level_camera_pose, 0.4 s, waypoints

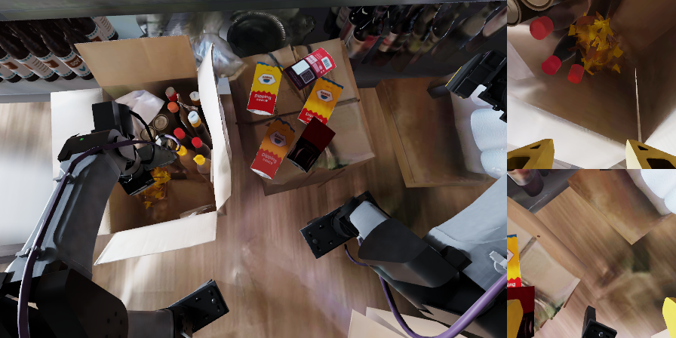R 379 386 201, 26 89 38, 81 1 -58, 93. L -299 616 132, -29 96 4, 54 19 -82, 44. Camera 1026, -1 97 23, 100 1 0
R595597300526589538581501442093 L425654283471596504554519418044

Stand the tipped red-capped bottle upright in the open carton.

L404688286460592505541523412042
